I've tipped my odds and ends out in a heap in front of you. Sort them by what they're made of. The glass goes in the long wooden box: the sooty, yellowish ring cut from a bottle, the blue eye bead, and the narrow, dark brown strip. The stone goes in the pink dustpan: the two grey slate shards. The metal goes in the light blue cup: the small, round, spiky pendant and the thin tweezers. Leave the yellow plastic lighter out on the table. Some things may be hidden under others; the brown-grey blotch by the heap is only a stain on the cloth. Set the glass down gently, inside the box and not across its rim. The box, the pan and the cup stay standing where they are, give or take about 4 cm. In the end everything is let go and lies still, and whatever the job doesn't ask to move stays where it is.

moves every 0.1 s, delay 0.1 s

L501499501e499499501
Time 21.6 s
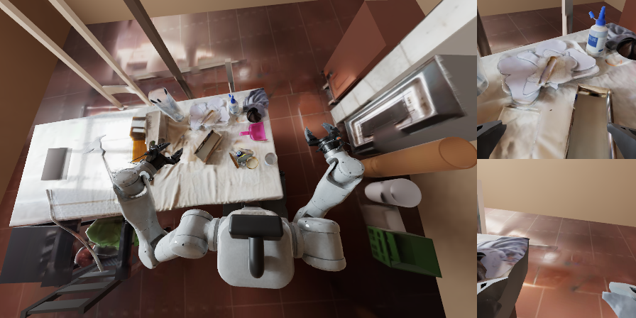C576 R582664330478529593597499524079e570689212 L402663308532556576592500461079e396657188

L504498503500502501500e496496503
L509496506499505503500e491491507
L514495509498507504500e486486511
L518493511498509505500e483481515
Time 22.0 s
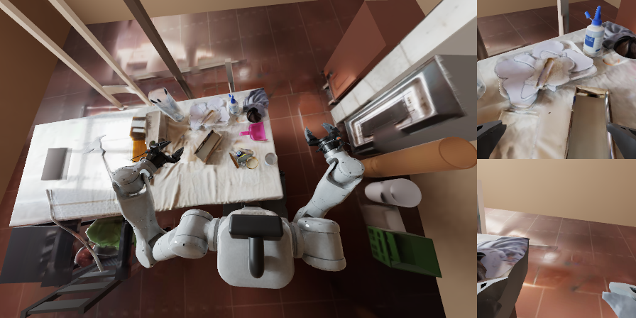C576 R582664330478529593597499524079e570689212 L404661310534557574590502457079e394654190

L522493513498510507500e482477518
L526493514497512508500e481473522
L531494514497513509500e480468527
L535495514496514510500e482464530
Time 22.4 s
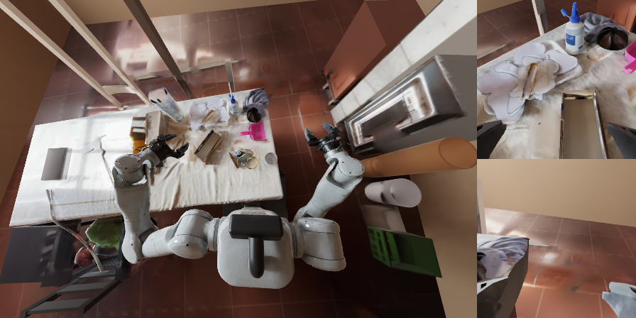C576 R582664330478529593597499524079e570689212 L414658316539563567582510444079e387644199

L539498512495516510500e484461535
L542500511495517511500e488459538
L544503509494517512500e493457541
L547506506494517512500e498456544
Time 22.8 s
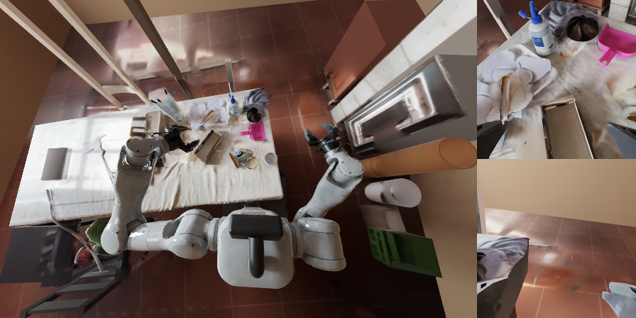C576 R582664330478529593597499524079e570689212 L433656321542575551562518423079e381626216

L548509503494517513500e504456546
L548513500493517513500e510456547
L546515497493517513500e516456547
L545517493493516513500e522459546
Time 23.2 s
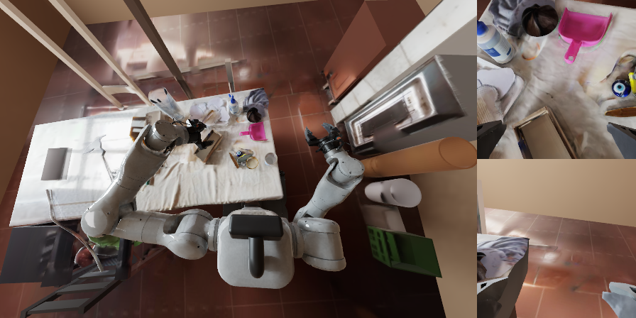C576 R582664330478529593597499524079e570689212 L451660322539585536541519411079e383610232

L543521489493516514500e527462545
L540524487493516514500e532465543
L536525485493515513500e536469540
L532525483493514513500e538473536
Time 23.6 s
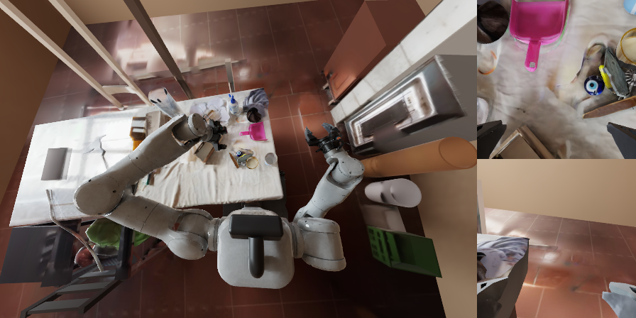C576 R582664330478529593597499524079e570689212 L469668317528594519515515402079e395595250

L529525482494513512500e540477532
L526524481494512511500e540481528
L521523481495510511500e539485524
L517522483496509510500e537488520
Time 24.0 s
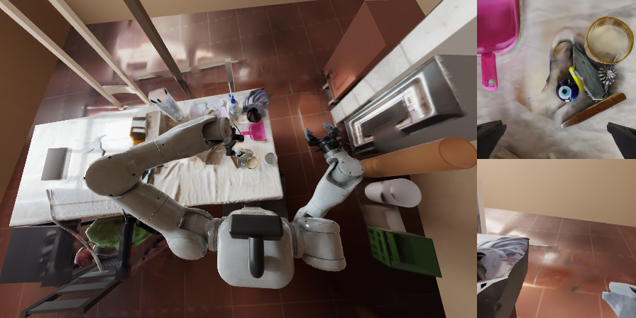C576 R582664330478529593597499524079e570689212 L481677310514599507495508400079e411585263

L513520484496508509500e534491516
L511516486497507507500e529494513
L509513489498506506500e523496510
L505510492498504504500e518498507
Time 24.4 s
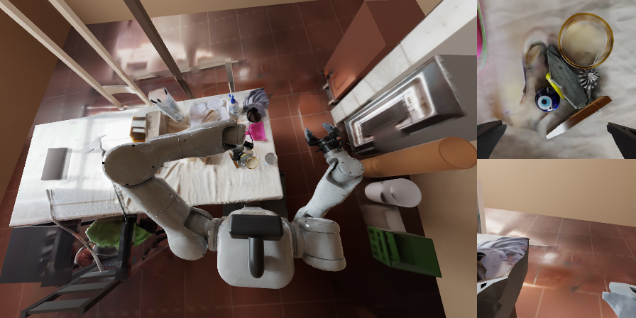C576 R582664330478529593597499524079e570689212 L486684304503600502483502402079e423581269

L502506495498502502500e510499504
L500503498e504500502
hold
hold
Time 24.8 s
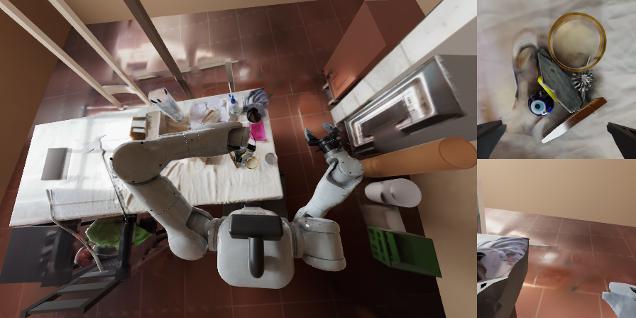C576 R582664330478529593597499524079e570689212 L487686302500600500480500402079e428581271

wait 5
L510509502500503501500e512504508
L534530503501509502500e536517523
L557546498500515500500e554529532
L553540491499514499500e546528524
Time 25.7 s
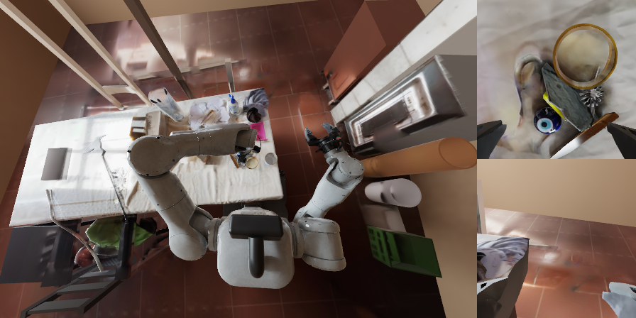C576 R582664330478529593597499524079e570689212 L496694303499600501472501404079e435584275

L525519495499506499500e521515511
L507504500
L501499502
hold
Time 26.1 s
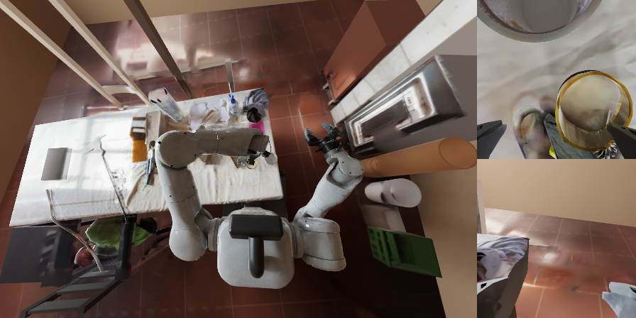C576 R582664330478529593597499524079e570689212 L506702302500600500464500407079e445590281

hold
L500499500500500500460
L500500500500500500460
L501505500500502500460
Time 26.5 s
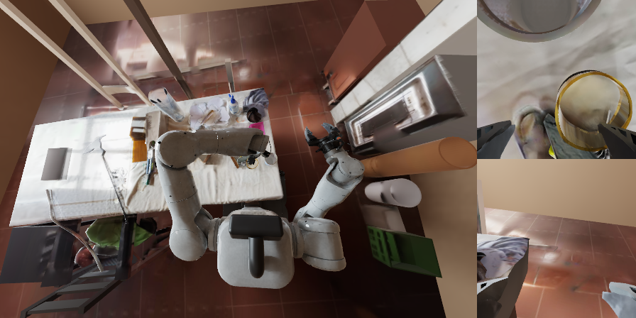C576 R582664330478529593597499524079e570689212 L506702301500600500464500407046e446591281

L501511499500504500472
L500515499500503500485
L500515500500501500495
L500515500e507505503
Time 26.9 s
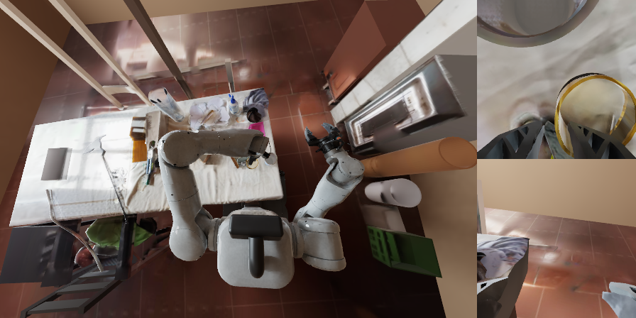C576 R582664330478529593597499524079e570689212 L507706301500600500460500408018e447593282

L499515500e508505503
L498515500
L499515500
L500511500
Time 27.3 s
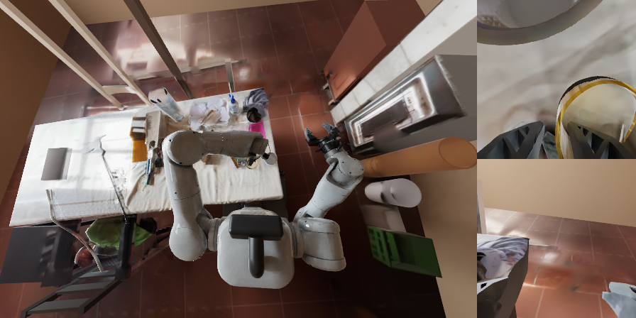C576 R582664330478529593597499524079e570689212 L507712301501600500460500408018e449595283

L499507500
L499504501501500501483
L499502500500500501483
L500501500500500500495
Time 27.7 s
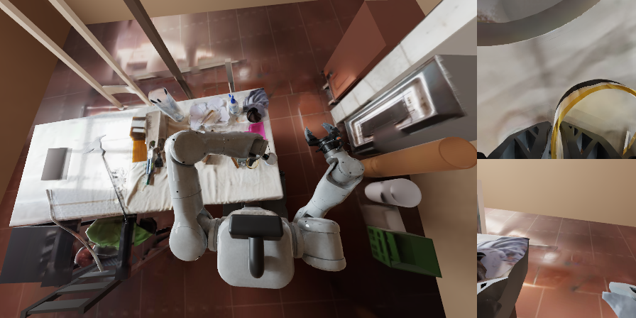C576 R582664330478529593597499524079e570689212 L507714301500600500460500408005e449597284

hold
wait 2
L499496500
L499491500
L500487500
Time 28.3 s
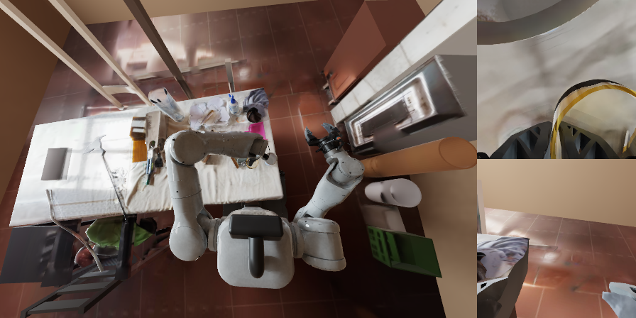C576 R582664330478529593597499524079e570689212 L506713301500600500460500408004e449596283

L501485501
L501485501
L501485501
L501485501500492500498
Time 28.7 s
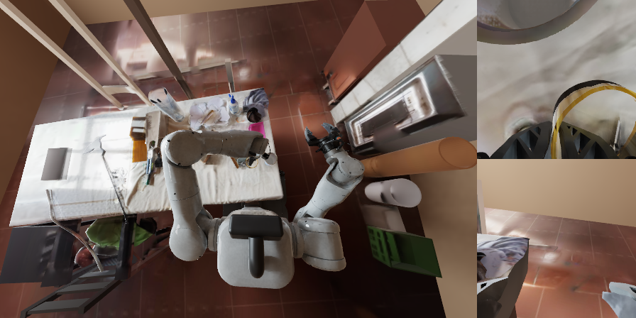C576 R582664330478529593597499524079e570689212 L506709301500600500460500408004e448593282

L500485501500483500498
L501491501501489500498
L502497500e503494498
L501499498e505494498
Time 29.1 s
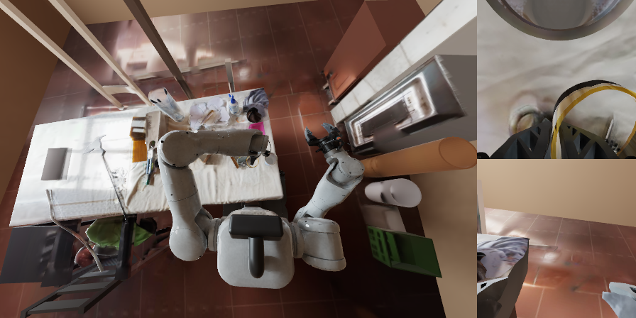C576 R582664330478529593597499524079e570689212 L507705301500600500474500403004e446592282

L499498501
hold
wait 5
L492500507e495498499
L471497527502498499498e481494495
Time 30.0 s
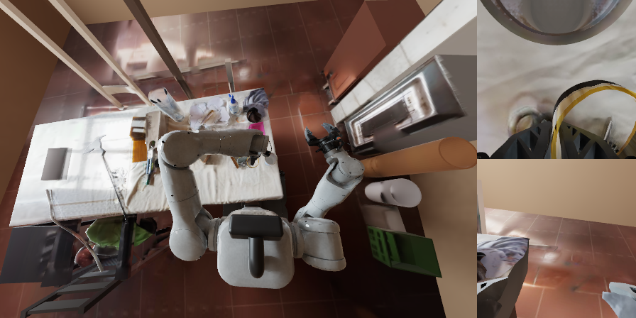C576 R582664330478529593597499524079e570689212 L506704301500600500474500404004e445591281

L441493551505495498498e463490489
L410490560506494499498e450487482
L387490552504494501498e443488475
L374491534502494501498e441492470
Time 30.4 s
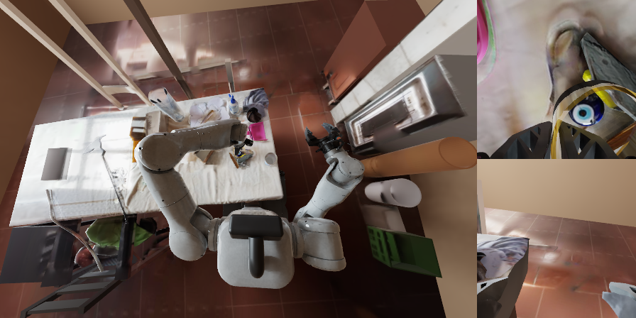C576 R582664330478529593597499524079e570689212 L479702319502600505477505403004e431587276

L375495512499495501498e443496466
L388501493496496502498e452501467
L415504483495498501498e464504473
L449504485496499500498e478503482
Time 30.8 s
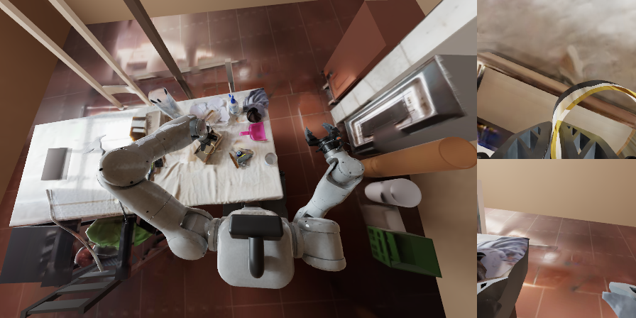C576 R582664330478529593597499524079e570689212 L433701322500600502481502402004e411586264

L479501494e491501492
L495499500
L499499502
hold
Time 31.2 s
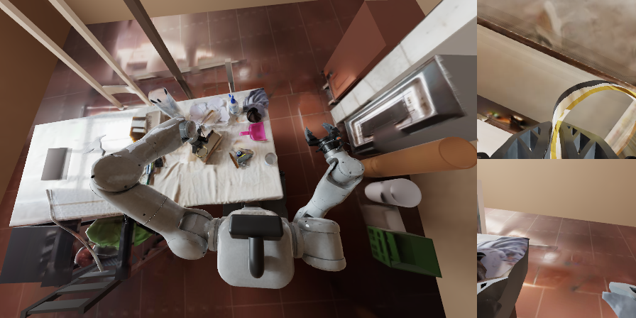C576 R582664330478529593597499524079e570689212 L424701319500600499482499402004e406587260

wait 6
L498505500500501500506
L497509501
L497512500500501500500
L498512500
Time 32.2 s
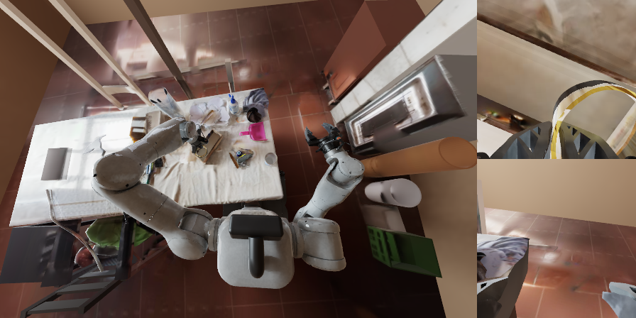C576 R582664330478529593597499524079e570689212 L423703320500600500481500402004e406588261

L499512500
L499512500
L500512500
L501512500
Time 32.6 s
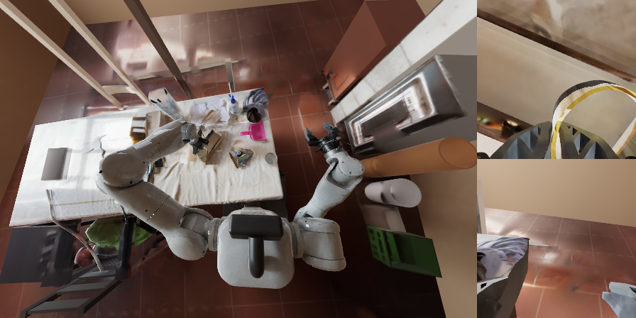C576 R582664330478529593597499524079e570689212 L422708320500600500480500402004e406590263

L501511501
L501511501
L501509501
L501507500
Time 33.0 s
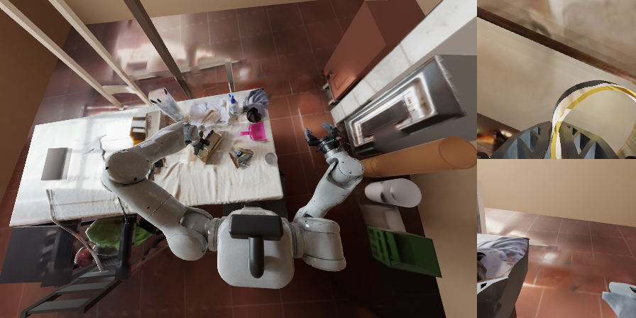C576 R582664330478529593597499524079e570689212 L423713320500600500480500402004e407593264

L500503500500501500514
L500502499500500500506
hold
hold
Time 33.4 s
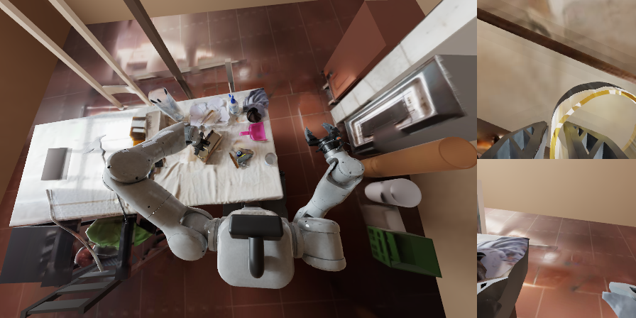C576 R582664330478529593597499524079e570689212 L423714320500600500480500402010e407593265

hold
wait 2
L500496500
L500491500
L500487501
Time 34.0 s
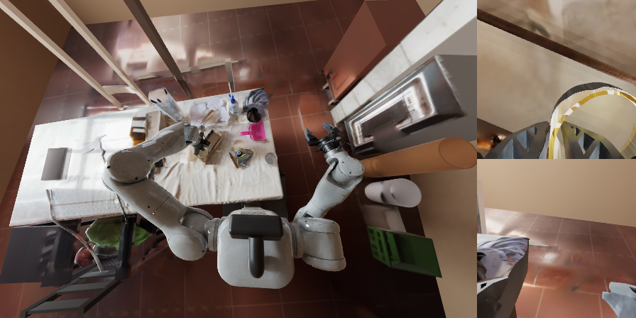C576 R582664330478529593597499524079e570689212 L423713320500600499480500402008e407593265

L500486501
L500487501501500500540
L500487500501500500540
L499487500500509500534
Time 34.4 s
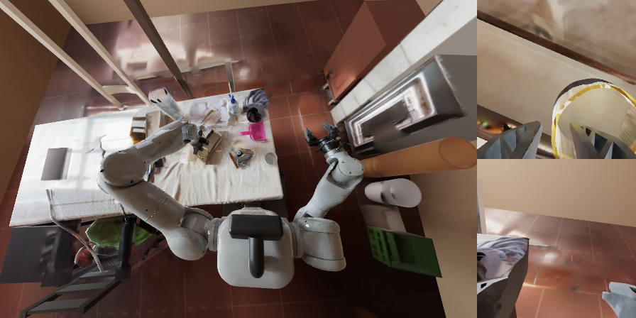C576 R582664330478529593597499524079e570689212 L423708320500600500480500402032e406590263

L499487501500517501514
L499492501500511501505
L500497501
hold
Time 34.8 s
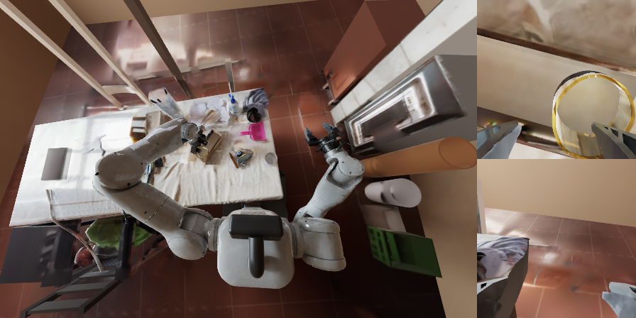C576 R582664330478529593597499524079e570689212 L423704320500600500466500406055e407588262

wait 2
L512498503500504501500e505498504
L544498506501513501500e520496515
L586499504501524501500e537495526
L616504491500532501500e551497533
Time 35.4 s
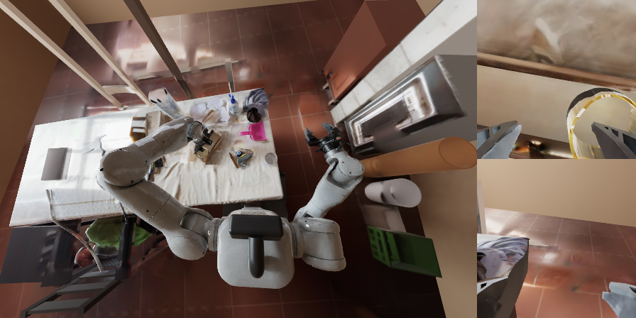C576 R582664330478529593597499524079e570689212 L439704322498600501451500413055e415587267

L625509473499534499500e555501531
L608511461498530498500e549505524
L570508467498519498500e532505514
L530504484499508499500e513503506
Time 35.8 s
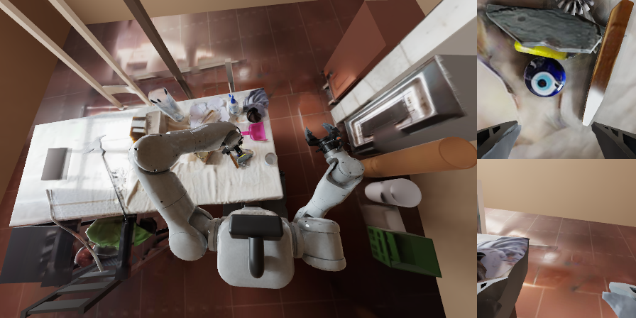C576 R582664330478529593597499524079e570689212 L478707312499600500422499437055e431587276

L507501496
hold
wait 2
L501505500
L500510500
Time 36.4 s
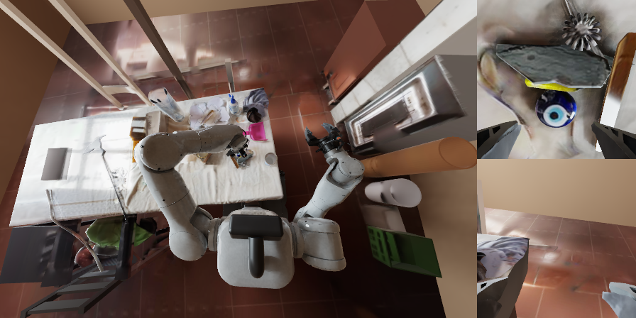C576 R582664330478529593597499524079e570689212 L482708310500600500420500440055e434588278

L500512500
L499512500
L499513501
L499513501
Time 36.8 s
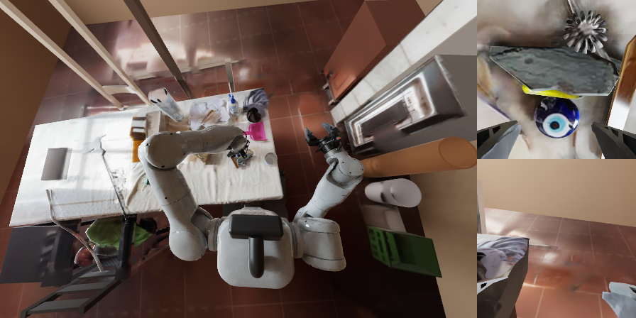C576 R582664330478529593597499524079e570689212 L483712310500600500420500441055e435591279

L499513500
L499513500
L498510500
L498507501
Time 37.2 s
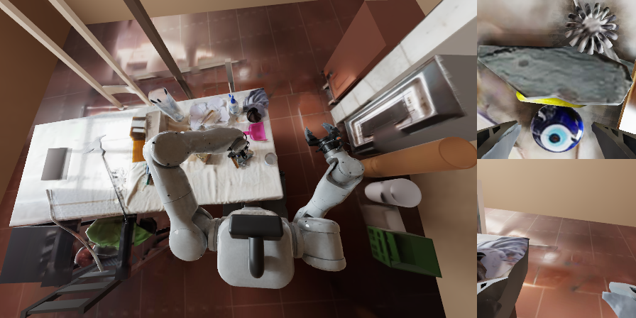C576 R582664330478529593597499524079e570689212 L483717309500600500420500441055e436594281

L499503501500500500478
L500502501500500500478
L500501501500500500488
L499501500500500500493
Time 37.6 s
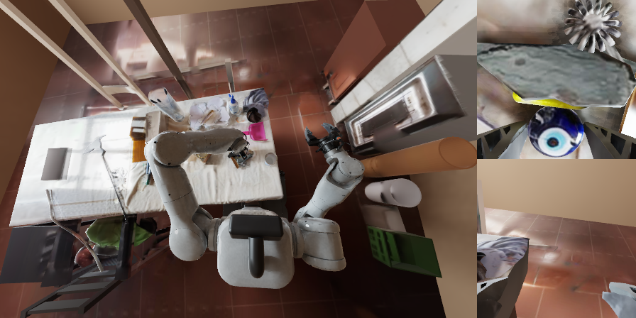C576 R582664330478529593597499524079e570689212 L482718310500600500420500440042e436594281

L499501500500500500493
L500501500500500500493
L498500502
L496499504
L496494504
L498489503
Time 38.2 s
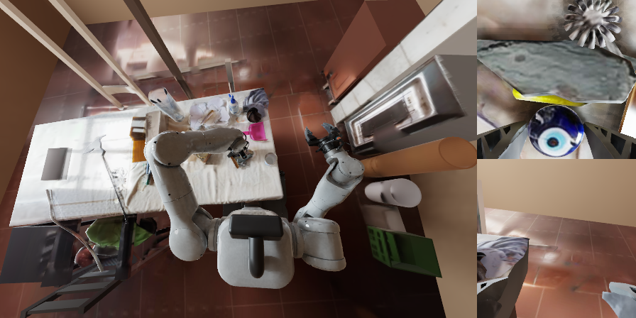C576 R582664330478529593597499524079e570689212 L482717310500600500419500441042e436594281

L500486502
L501486501
L501486501
L501486501
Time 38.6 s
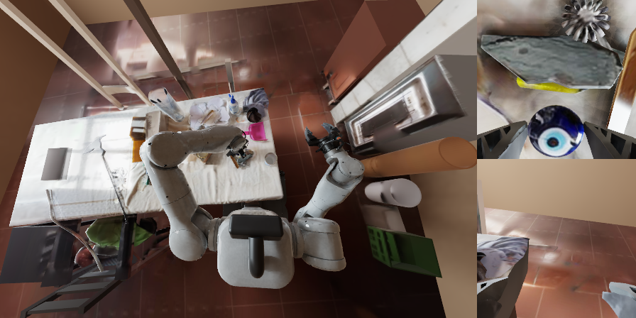C576 R582664330478529593597499524079e570689212 L481713311499600500420499441042e435591279

L501486500500491499490
L501486500500483499490
L501491501501490500490
L501496501
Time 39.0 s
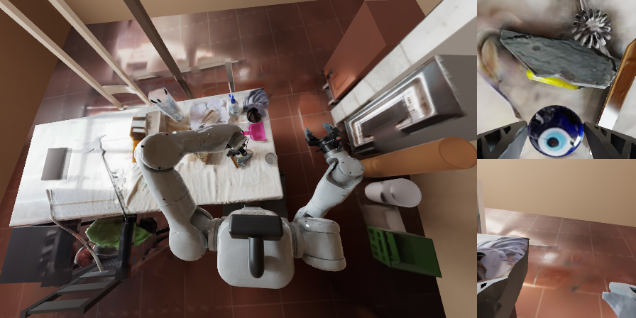C576 R582664330478529593597499524079e570689212 L481708311500600500428500430041e433589278

hold
hold
L501499502
L501499502
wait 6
L493499509500495500490e496502500
L475496530501483500490e485507499
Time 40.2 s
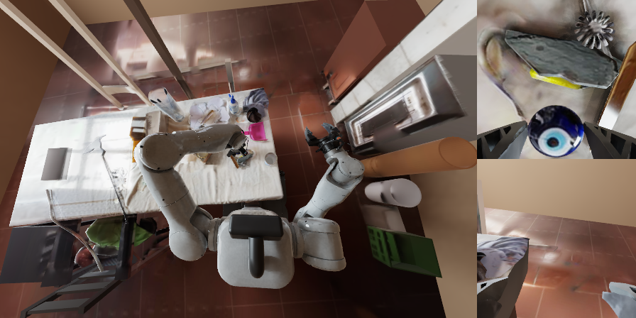C576 R582664330478529593597499524079e570689212 L481707312500600500430500429041e432589277

L450495550501468500490e473514497
L427495556501459500490e466519495
L415497548500457500490e466520492
L421499532498462499490e471518492
